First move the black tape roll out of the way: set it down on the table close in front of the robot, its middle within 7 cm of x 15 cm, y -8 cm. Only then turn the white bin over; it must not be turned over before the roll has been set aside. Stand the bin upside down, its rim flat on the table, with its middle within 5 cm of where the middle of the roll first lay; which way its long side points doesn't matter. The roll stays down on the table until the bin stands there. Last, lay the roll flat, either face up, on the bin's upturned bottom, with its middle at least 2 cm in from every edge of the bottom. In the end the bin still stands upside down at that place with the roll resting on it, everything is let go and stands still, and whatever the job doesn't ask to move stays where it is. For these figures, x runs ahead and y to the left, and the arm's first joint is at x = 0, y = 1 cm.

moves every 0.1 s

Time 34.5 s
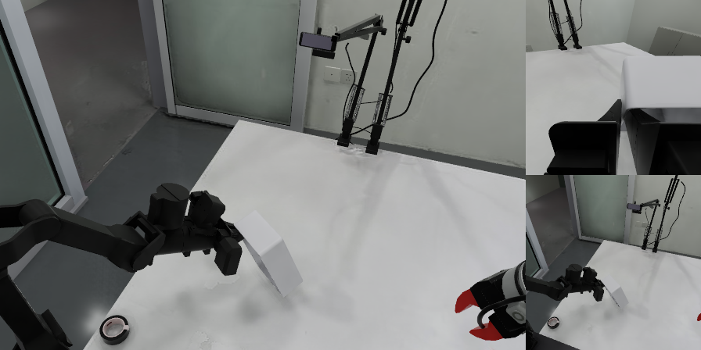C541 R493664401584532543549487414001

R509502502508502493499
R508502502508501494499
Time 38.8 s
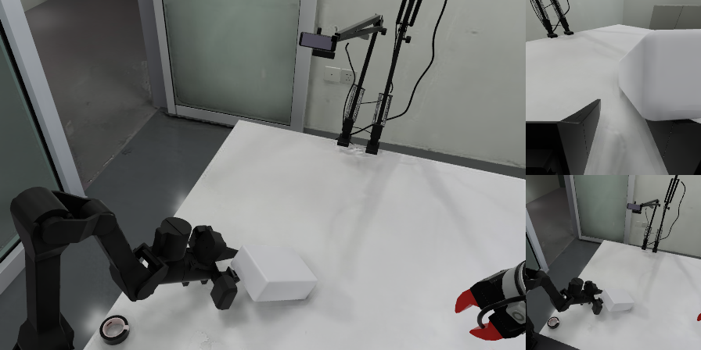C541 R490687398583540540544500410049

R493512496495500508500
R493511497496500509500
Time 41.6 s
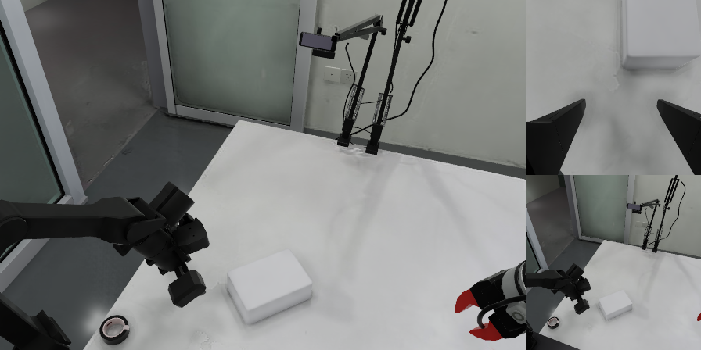C541 R464683386540590520546499411086

R461497480496488505500
R453499475495485506500
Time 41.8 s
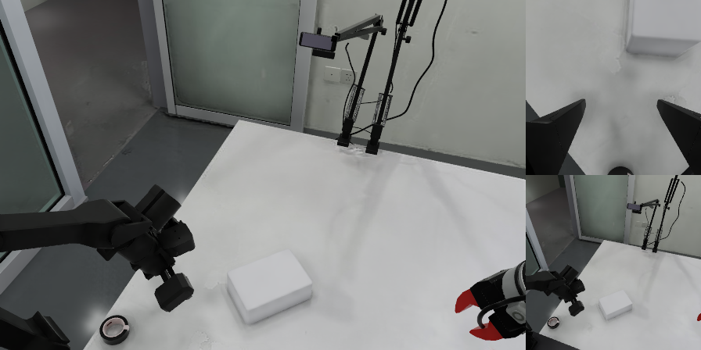C541 R456682381535591521554498416086

R450503470494484507500
R449506468494483507500
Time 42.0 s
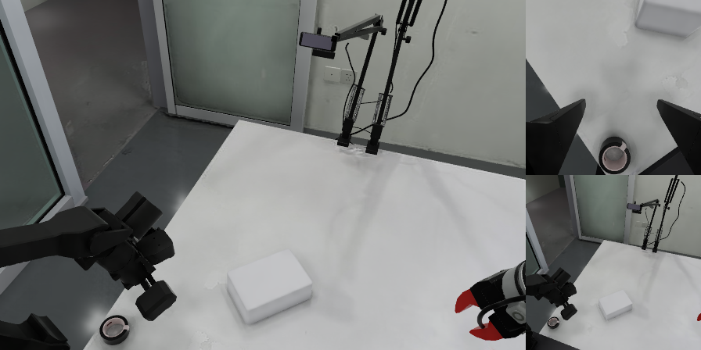C541 R446683375528594521563498423086

R451509467495483506500
R456511469496484506500
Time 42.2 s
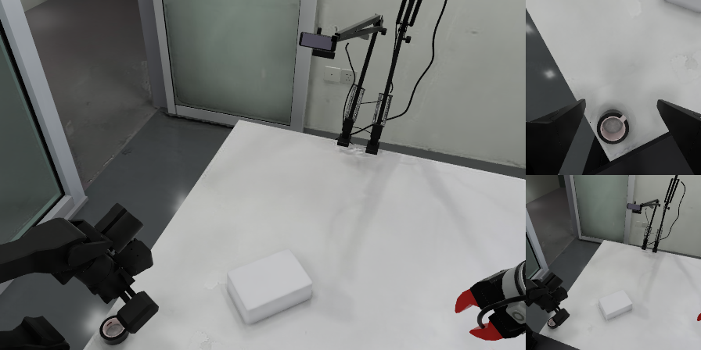C541 R439684370523595520570498429086

R464511474497486505500
R473510480497490504500
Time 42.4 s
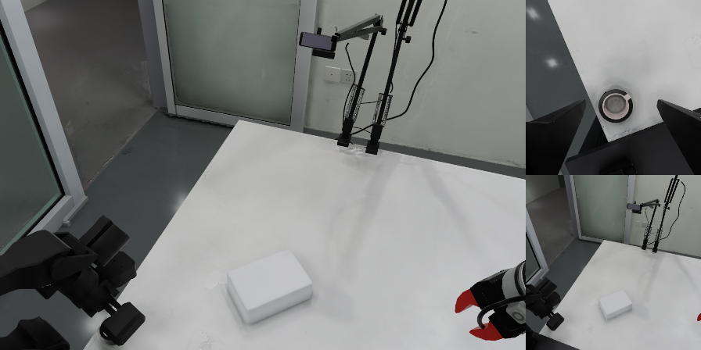C541 R430686363516597520578500438086

R484506488499494502500
R494502496
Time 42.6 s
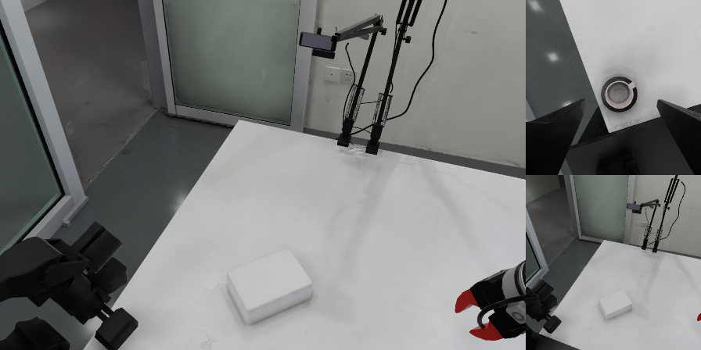C541 R427687361515597520580500440086

hold
hold
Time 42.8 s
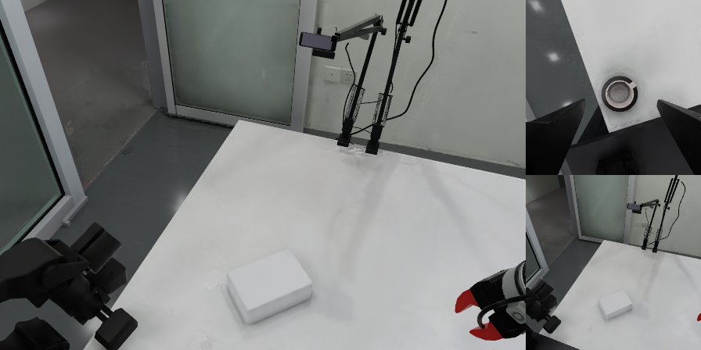C541 R427687361515597520580500441086

hold
hold
R501504501
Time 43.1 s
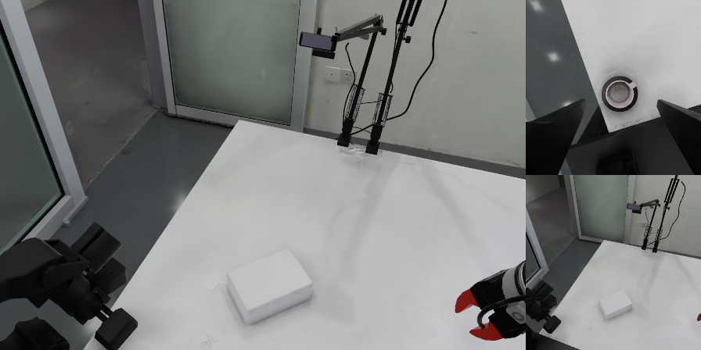C541 R427687361515597520580500440086

R501509502
R502513502
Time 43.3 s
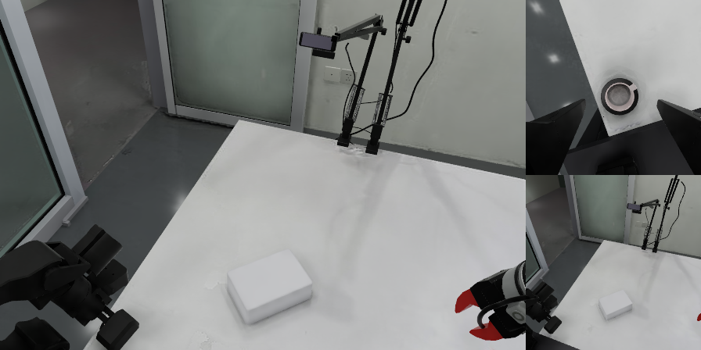C541 R427689362516596521580500440086

R502514503
R503514503
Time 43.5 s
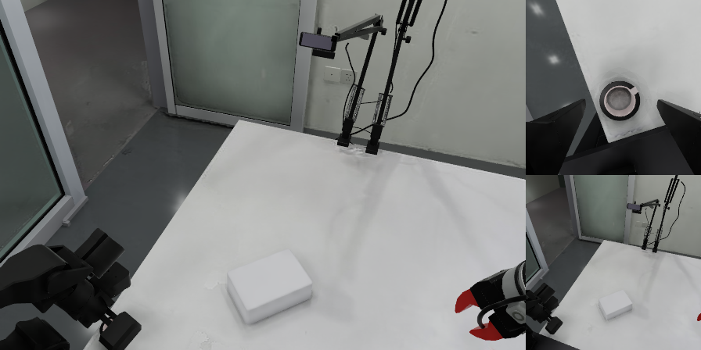C541 R428692363516596522580500440086

R501510502
R501509502499499500500
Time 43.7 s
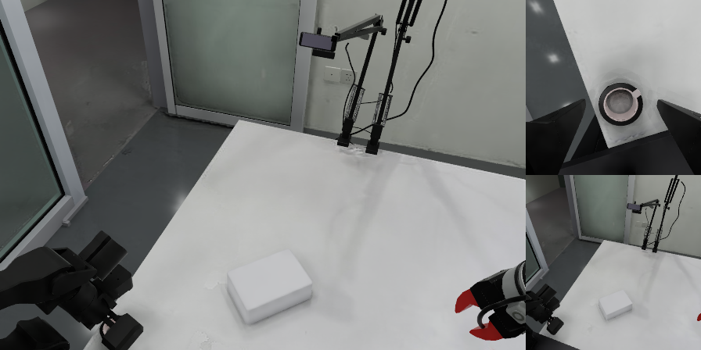C541 R428694363515597520580500440086

R502510502
R501507501500499500460
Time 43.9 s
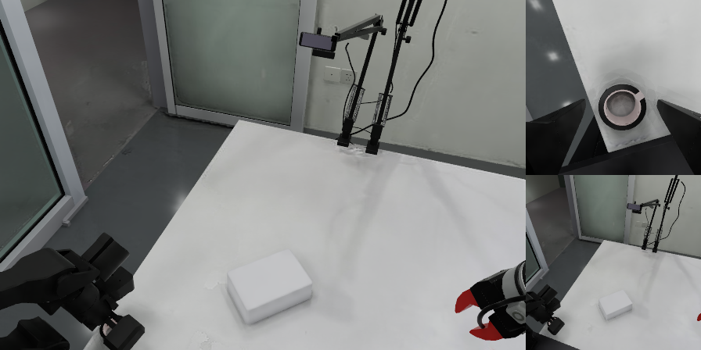C541 R428696363514597520581500441078

R500502500500500500460
R500500500500500500460
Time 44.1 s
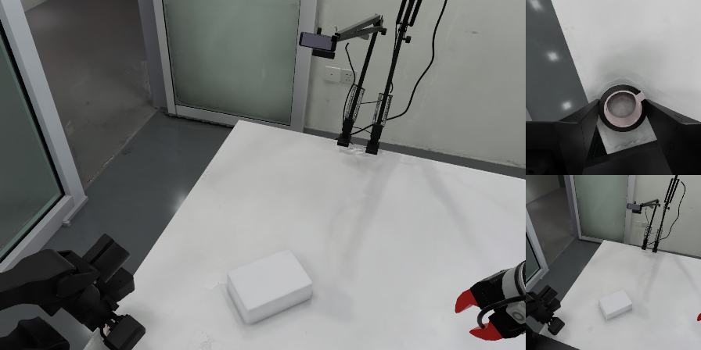C541 R428696363514597520581500441050

R500500500500500500479
R500500500500500500481
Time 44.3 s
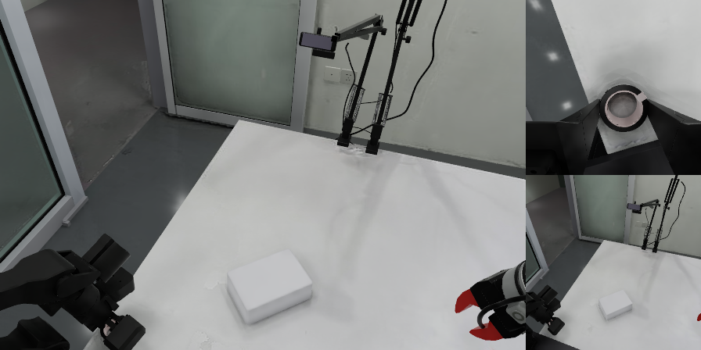C541 R428696363514597520581500441049

R500501500500500500481
R500500500500500500481
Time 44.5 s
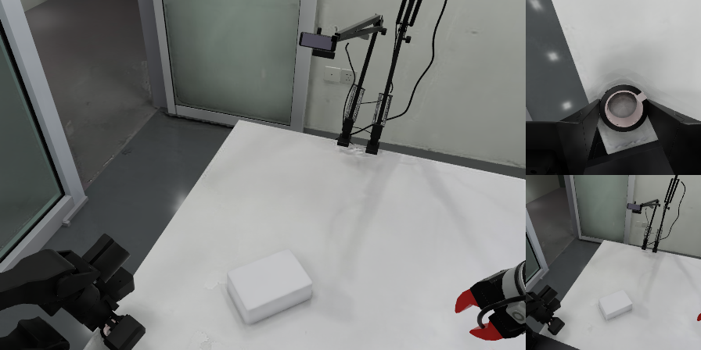C541 R428696363514597520581500441049

R502493501
R503487503500501500490
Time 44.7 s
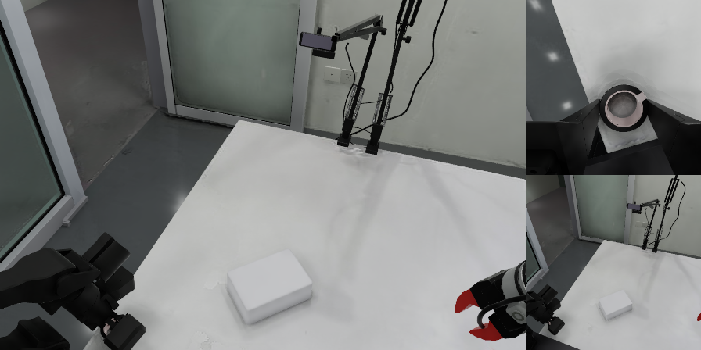C541 R429695364515597520581500441049

R511476509500503500490
R518470514500505500490
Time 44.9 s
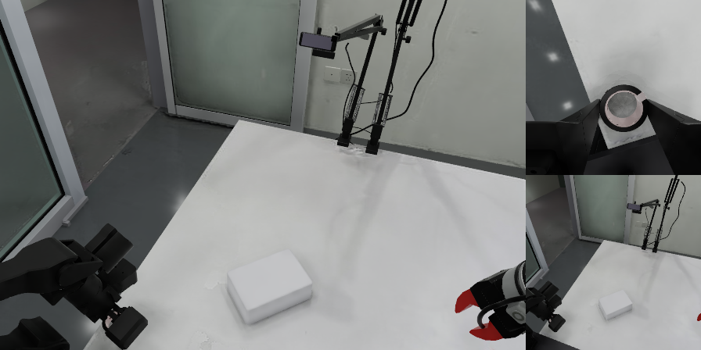C541 R431690366515597519579500439049

R518474513500504500490
R514483510500503500490
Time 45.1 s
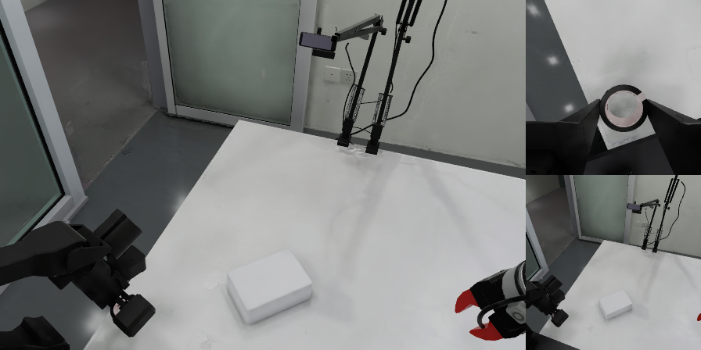C541 R434685368515597519578500437049

R507492505
R502497502
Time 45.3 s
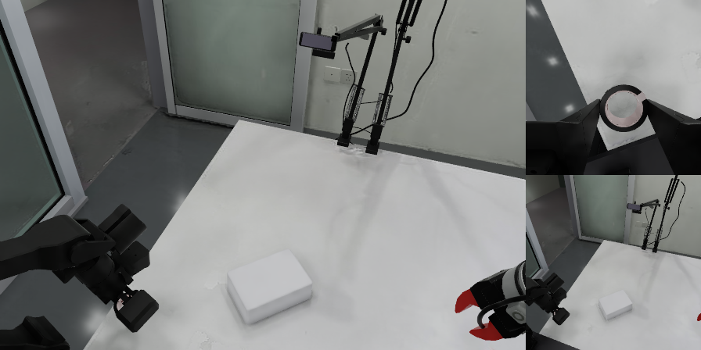C541 R436684369515597519577500436049

hold
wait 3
R503498501
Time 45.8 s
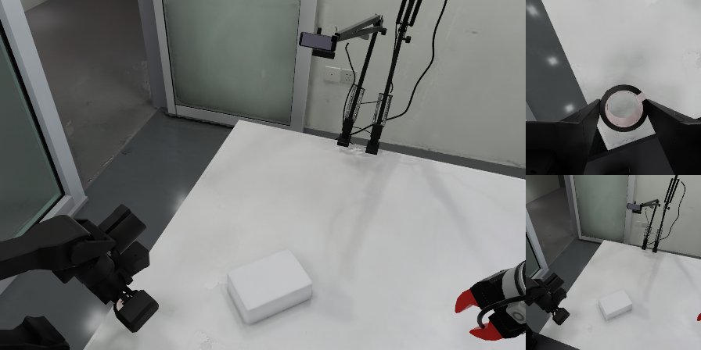C541 R436684369515597519577500436049

R509493505500502500490
R518486512500504500490
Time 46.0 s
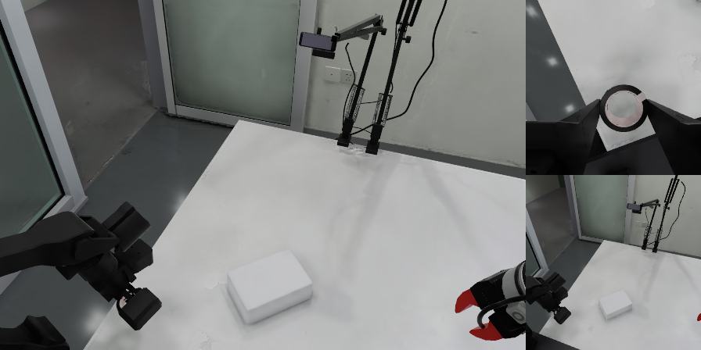C541 R438682370515597518576500435049

R529480518501506499490
R538478522501507499490
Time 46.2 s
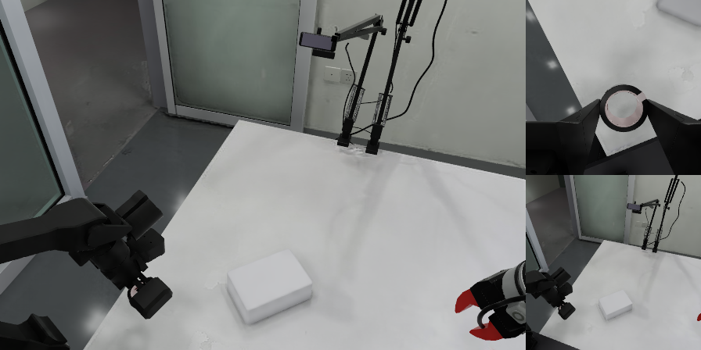C541 R444679374516597518573500432049

R547478524500508500490
R555481525500509500490
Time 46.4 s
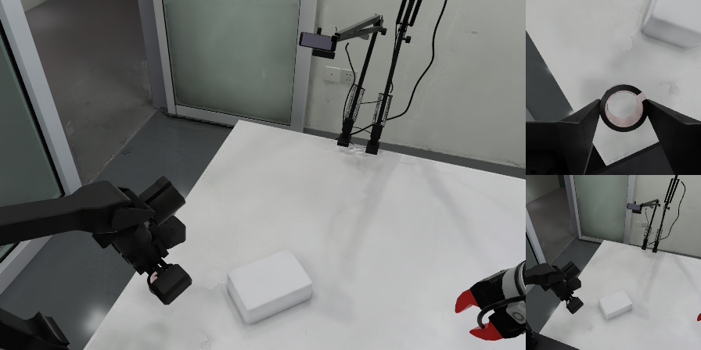C541 R454675379517597517569500427049

R563485524500510500490
R567491521500510500490
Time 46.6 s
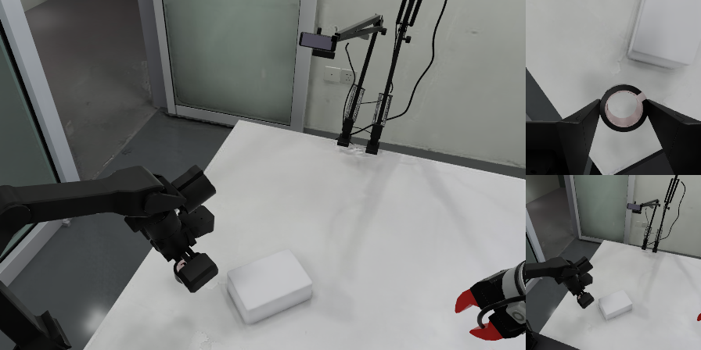C541 R467673384518597515564500423049

R569497518501510499490
R568503513500509499490
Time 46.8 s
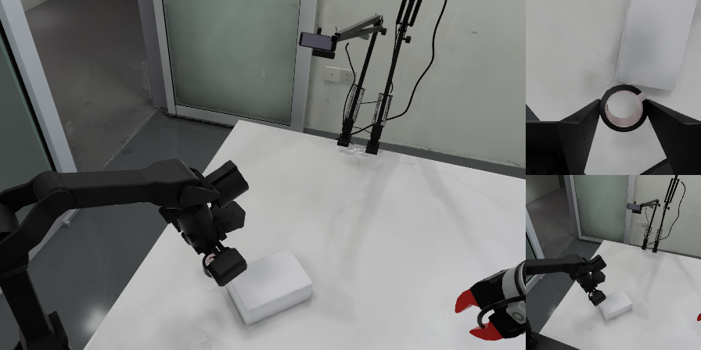C541 R480673388519597514558500419049

R564508508500509500490
R557511504500508500490
